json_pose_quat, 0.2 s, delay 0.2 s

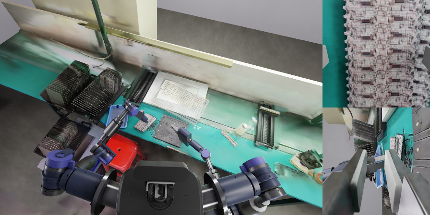R 457 -85 121, 70 69 -17, -8 -16 -98, 16. L 555 154 40, 16 -26 -95, -56 -82 13, 88. Camera -119 6 1272, 54 0 -84, 3 -100 2
{"right": {"position": [0.457, -0.085, 0.121], "rotation": [0.587, -0.713, 0.277, -0.265], "gripper": 0.016}, "left": {"position": [0.555, 0.154, 0.040], "rotation": [0.104, 0.946, -0.283, 0.116], "gripper": 0.088}}

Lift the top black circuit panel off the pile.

{"right": {"position": [0.458, -0.083, 0.124], "rotation": [0.587, -0.714, 0.276, -0.264], "gripper": 0.015}, "left": {"position": [0.554, 0.152, 0.032], "rotation": [0.105, 0.946, -0.284, 0.116], "gripper": 0.062}}
